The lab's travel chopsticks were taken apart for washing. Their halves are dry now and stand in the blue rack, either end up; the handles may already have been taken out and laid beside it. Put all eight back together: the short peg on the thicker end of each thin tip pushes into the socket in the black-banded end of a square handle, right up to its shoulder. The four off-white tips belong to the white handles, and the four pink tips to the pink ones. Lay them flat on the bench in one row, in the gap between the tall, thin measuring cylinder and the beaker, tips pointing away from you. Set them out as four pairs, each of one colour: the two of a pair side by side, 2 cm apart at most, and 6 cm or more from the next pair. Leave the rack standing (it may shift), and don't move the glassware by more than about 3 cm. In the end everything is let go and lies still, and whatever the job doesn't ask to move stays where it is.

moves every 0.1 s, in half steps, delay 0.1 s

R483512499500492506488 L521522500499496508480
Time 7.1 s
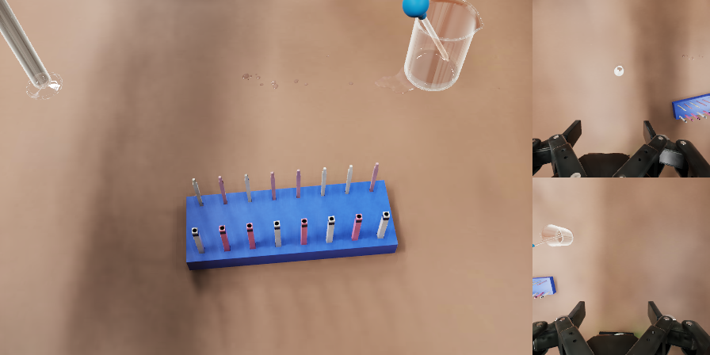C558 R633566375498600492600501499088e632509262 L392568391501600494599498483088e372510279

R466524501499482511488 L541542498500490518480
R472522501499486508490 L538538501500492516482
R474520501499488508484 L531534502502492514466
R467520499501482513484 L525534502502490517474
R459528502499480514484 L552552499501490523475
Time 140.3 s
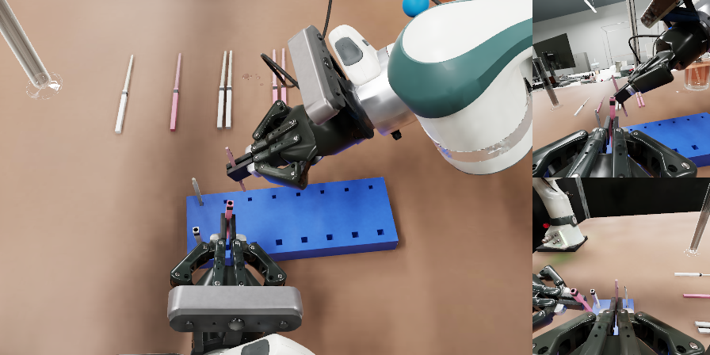C558 R487649342417552482486512598004e633561319 L482650328495518598598522501006e428534243

R573480473487492477496 L525482502494508524494
R570484473487494477496 L530484503496508522494
R545498484494496487496 L518494503498506513494
R548498485494496487496 L518492503496506514494
R558494478490494482496 L524488503496508522494
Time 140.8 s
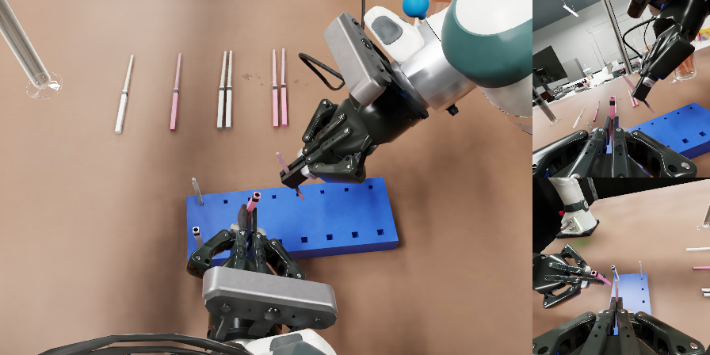C558 R500646337426562473483522596004e637544310 L487646328499521598592539493006e426532244

R579486475489492475496 L532484503496508522494
R551488485494496484496 L520490504498504513494
R544494483492496485496e510472475 L520494501496504514494
R557498477488496481496e509470471 L527490500496508522494
R575490479489494475496 L534486502496508522494
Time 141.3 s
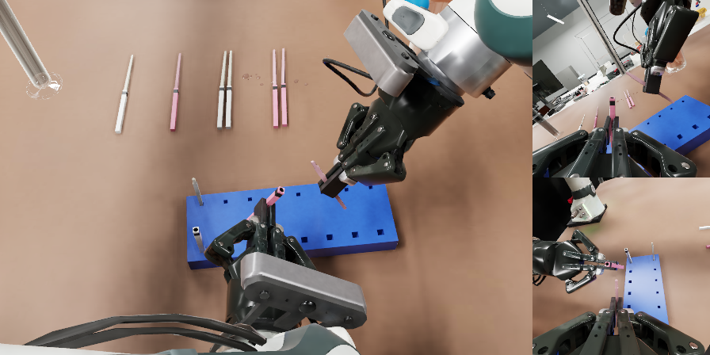C558 R515644332439570463482533593004e638534303 L495643328501525597583554485006e425531246

R572484479487492474496 L534484505494510527494
R566488472485490471496 L537486502494512532494
R546494486490494480496 L527488500496506520494
R543494491491494478496 L523490501494506521494
R548496482486492472496 L525492502494510532494
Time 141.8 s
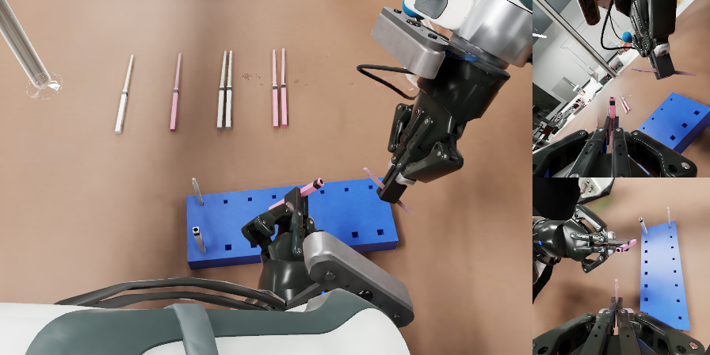C558 R528640328456576453484545588004e637527296 L502640329503529596569569477006e424530248

R556492482482490465496 L534486502491512535494
R547488490484490466496 L530486503491512535494
R540496488484490466496 L521494500492512534494
R532496491484490466496 L518494500494512535494
R529496493484490466496 L519496497492512536494
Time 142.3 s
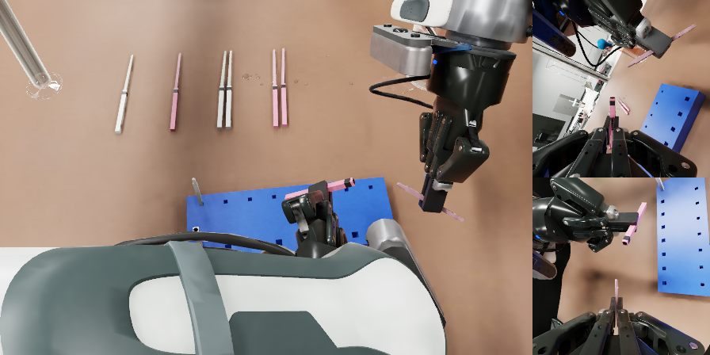C558 R540639323486577438492562578004e630528298 L509637329504537593537586464006e423529250

R527496495484490466496 L518496500491512535494
R516496500488494481496 L508498501496506520494
R510494499488494481496 L507502499496506520494
R516492497486494472496 L510502496495510531494
R503494497485488468496 L514500498492510534494
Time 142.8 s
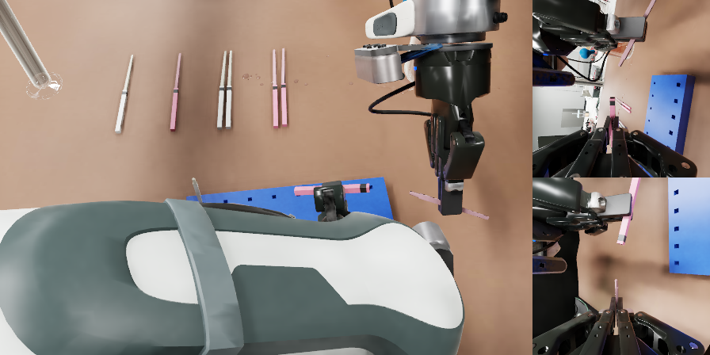C558 R545637321509569428502572569004e622537305 L512636329502542591509590458006e423529252

R488498505486490469496 L514502501492510531494
R492496507490494480496 L509506498494506521494
R494494508494498490496 L510504496498502510494
R495492507496500493496 L511502498500502506494
R496494501498498494496 L510502499
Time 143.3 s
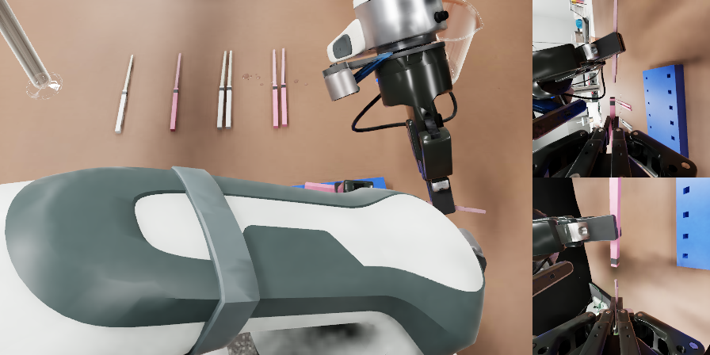C558 R542637322523560423510577563004e612548311 L516636328500546589492589454006e424529253

R496498501
R503496500
R507494502
R504496499
R503496497
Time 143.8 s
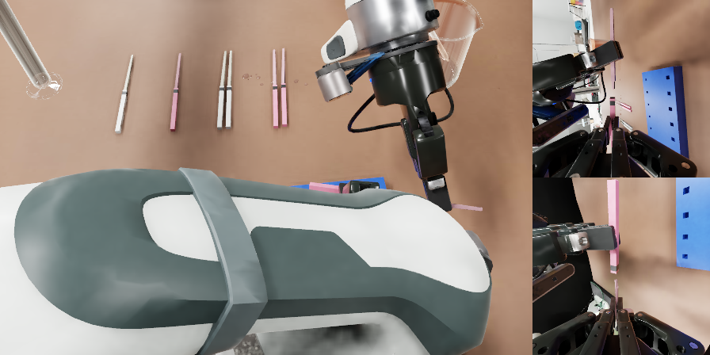C558 R541638322525560424511577563004e610549311 L516637328500546589492588454006e425530253

R502496499
hold
hold
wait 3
L507500496
L516498494
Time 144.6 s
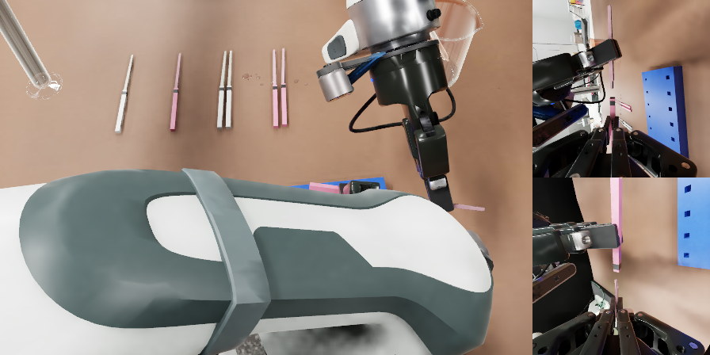C558 R542637322525559423511577563004e611549311 L516637328500546589492588454006e425530253

L517498495
L511500498
L510500499
L514500498
L516500497
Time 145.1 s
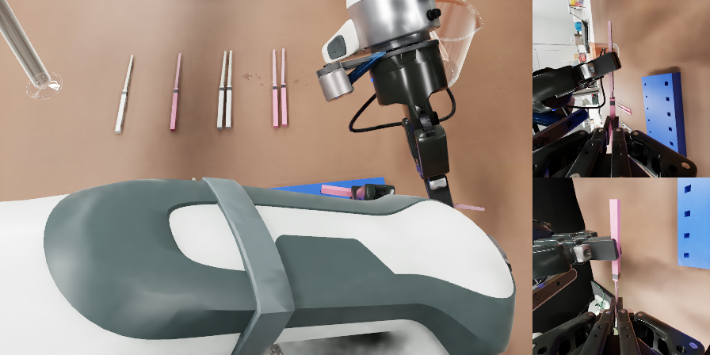C558 R542637322525559423511577563004e611549311 L520636327500546589492588454006e427532253

L514500498
L514500498
L514500498
L509500498
L507500499
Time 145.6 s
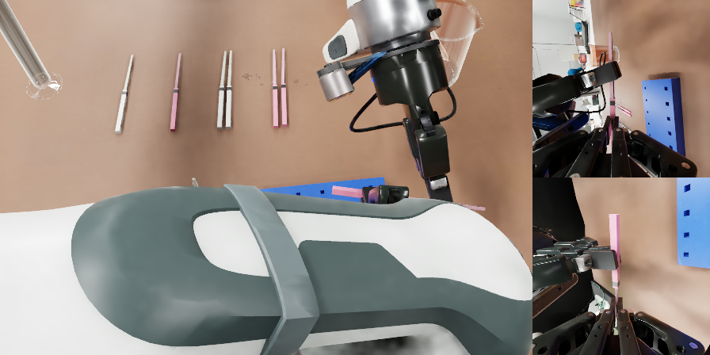C558 R542637322525559423511577563004e611549311 L522636327499546589492588454006e428534253

L503500500
L500500500
hold
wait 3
R500498500500500500519
R498498501500500500519
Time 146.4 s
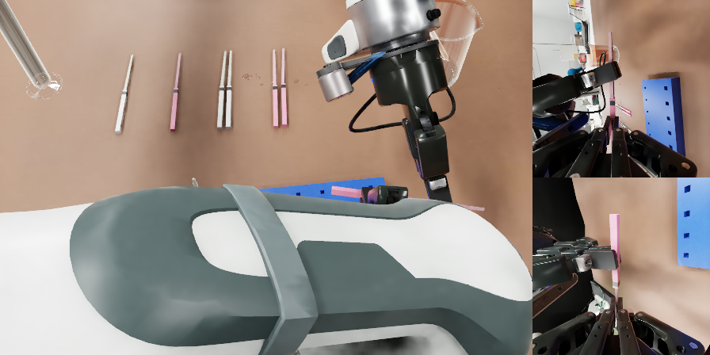C558 R542637322525560424511577563005e611549311 L522637327499546589492588454006e428533253

R496482525503502503517
R495468549504502505508 L496498501
R520470544508506515500 L471500515495490497494
R544488520511506522500 L444500530491482492494
R549502502510508520500 L446498532489482494494
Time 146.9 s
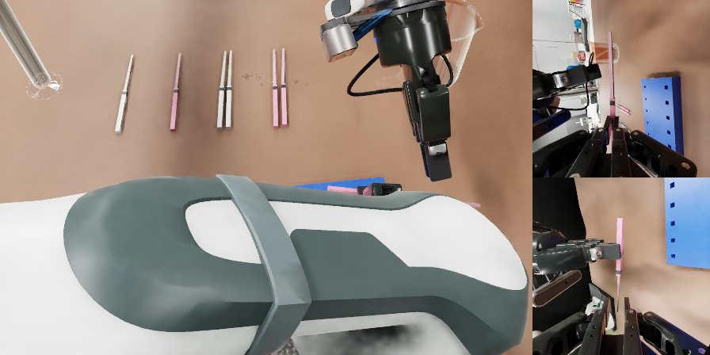C558 R543632330515566426505574567023e613546310 L517637330495549587498587451006e427532254

R517506501508506515500 L453502531488484492494
R477514504506504513500 L451510530489482491494
R467522505509504513500 L439514540486482491494
R487512503505502509500 L460508527490490495494
R491508505505502509500 L466508525492488494494
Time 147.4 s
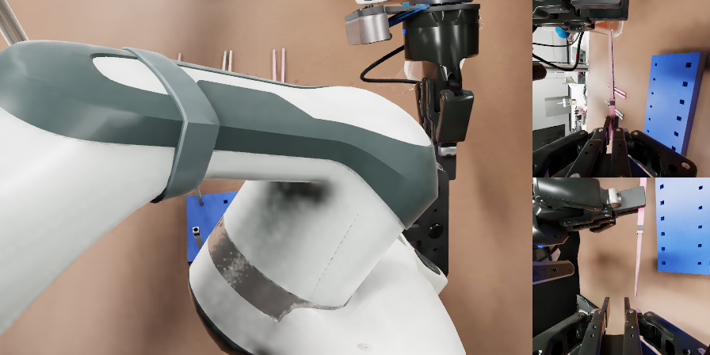C558 R542634331503572430500570572023e622539307 L504638340487558580511581443006e422527260

R478512506506504513500 L461516529491484492494
R471516507509506516500 L446522545486480491494
R489510502505504509500 L464514535491488492494
R487508503505502509500 L468512528492488494494
R476508506508504512500 L464520529491484492494
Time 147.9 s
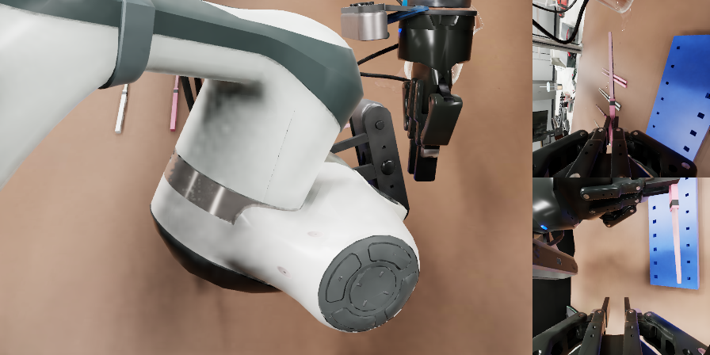C558 R536636332494575434495566575023e624537306 L495641348481565574524576440006e419526265

R471514507508506515500 L452526548486480491494
R487510503505502509500 L469518535491488492494
R486508505505502509500 L471518525492490494494
R476508506508504512500 L466520528491484492494
R470514505509506516500 L450526549486480491494
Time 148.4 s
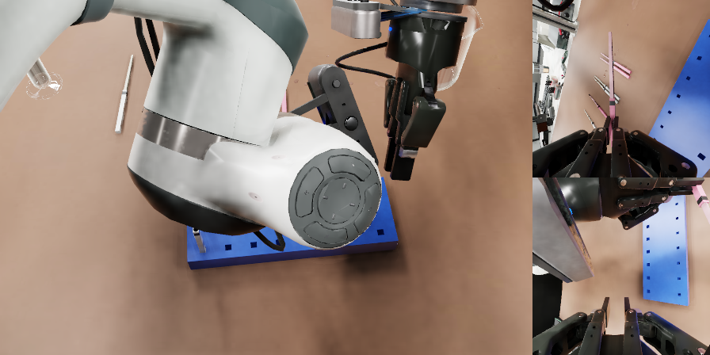C558 R528638334482578439491560579023e625537305 L484647357475573564540568439006e418526270

R486512502506504510500 L469518538490488495494
R486508502505504509500 L476518527492490494494
R477508504508502512500 L470522529491484492494
R471512507508504515500 L453526552486480491494
R484510503505504509500 L469518538491488492494
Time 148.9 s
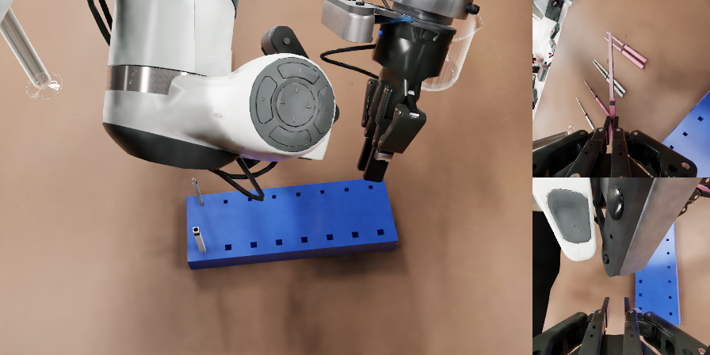C558 R522640335472579445488554583023e627536305 L474652367472579555553560440006e417527276

R481510506505504512500 L477518525492488494494
R471510507508504515500 L470522526489482491494
R470514505509504516500 L459524547486480491494
R467516505510506518500 L460524551484478488494
R460514509510508520500 L465524539482474486494
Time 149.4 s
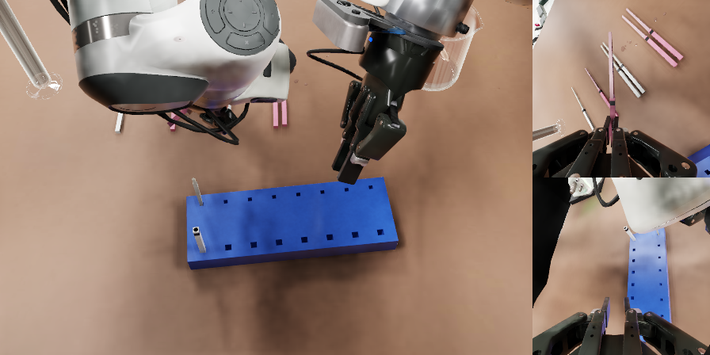C558 R514642338459578452485546588023e628538306 L463657379472587540569548445006e414529285

R473514505508504515500 L479518524488484492494
R471514504508504515500 L477514525486484491494
R461512510510506520500 L480516523485474486494
R451518508511508525500 L469520535480470483494
R454522508511508525500 L471520536480470483494
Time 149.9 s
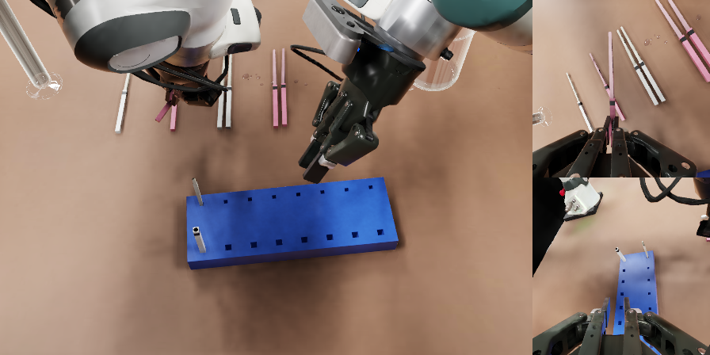C558 R504645339445573461483537592023e630541309 L456661386475594524583534456006e412532293

R454516511513508523500 L485518519478472484494
R453514510513508523500 L490516516480472486494
R451516508513506523500 L493520514481472485494
R451518511513508523500 L494524511481472485494
R453520510513508523500 L500522503480470483494
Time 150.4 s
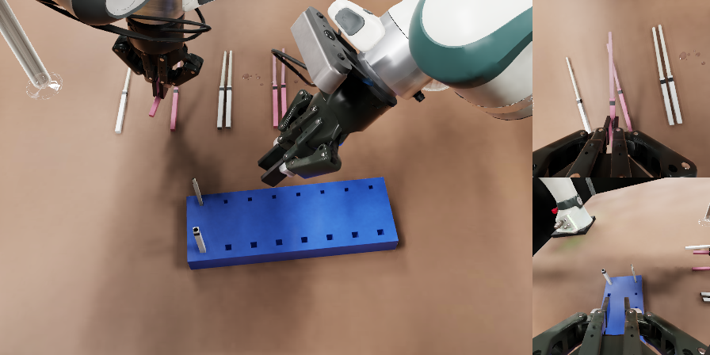C558 R492649342427563473484523596023e631553316 L450666392485599502596515478006e407537304

R453520510513508523500 L504518502480470483494
R458526507513506523500 L504516502482474486494
R464530508513506523500 L506516500485480489494
R479520503508504515500 L509510498491488492494
R486516502505504512500 L507508499496496495494
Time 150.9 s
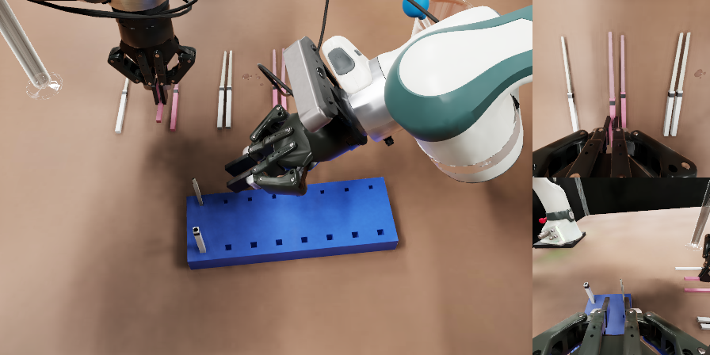C558 R480656344414549485488509599023e632574323 L450671392499599484600501501006e404542311

R490512504506504510500 L504506499
R489520502508504512500 L503508497
R492522499505502509500 L501508502
R494508502504502507500 L503508500
R494506502504502507500 L503508500
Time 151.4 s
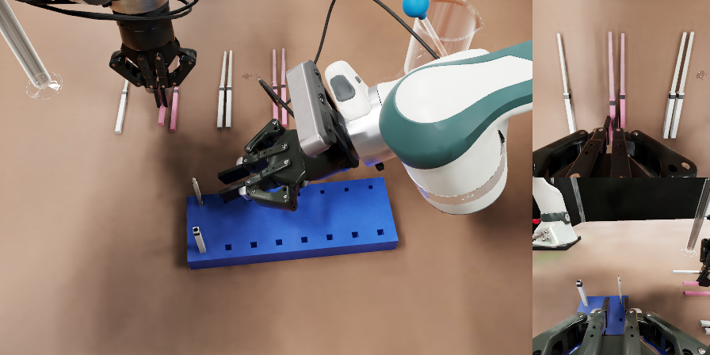C558 R478659345410542489490504599023e633587324 L450672392499599484600501501006e404543312

R496514498504502507500 L503508500
R496518498505500506500 L503508500
R496512501505502506500 L503506500
R497504500 L504504502502500499514
L504502502502500499507
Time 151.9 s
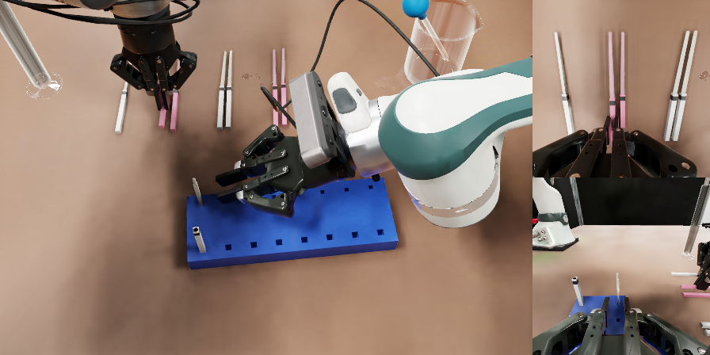C558 R476663345408538492492501600023e634593324 L450674392499599484600501501006e404544312

L502502499500500500506
hold
hold
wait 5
L502468493
L501436486
